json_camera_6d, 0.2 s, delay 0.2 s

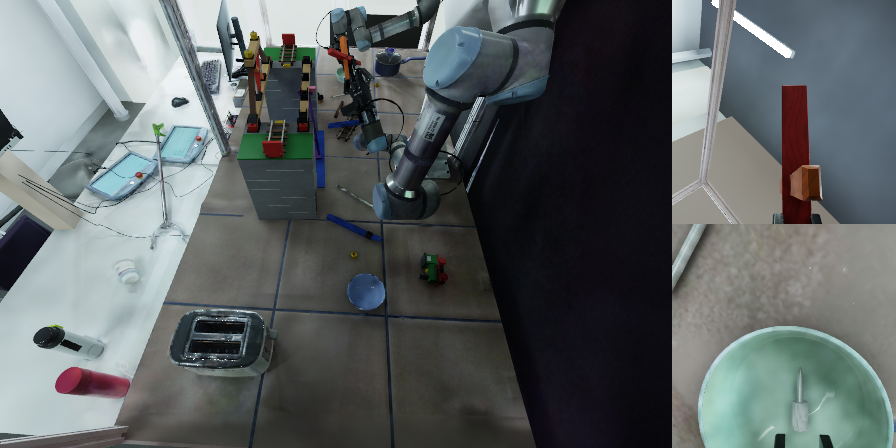R 67 -992 1844, 19 57 80, -76 -43 49, 25. L 56 -579 1042, -34 -92 -22, 69 -8 -72, 20. Camera 1019, 1 -57 -82
{"right": {"position": [0.067, -0.992, 1.844], "rotation": [-0.620, 0.701, -0.352, -0.761, -0.427, 0.489], "gripper": 0.025}, "left": {"position": [0.056, -0.579, 1.042], "rotation": [-0.637, 0.392, -0.663, 0.693, -0.085, -0.716], "gripper": 0.020}}

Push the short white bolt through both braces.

{"right": {"position": [0.070, -0.972, 1.865], "rotation": [-0.614, 0.708, -0.349, -0.763, -0.418, 0.494], "gripper": 0.025}, "left": {"position": [0.056, -0.579, 1.043], "rotation": [-0.636, 0.392, -0.665, 0.694, -0.086, -0.715], "gripper": 0.000}}
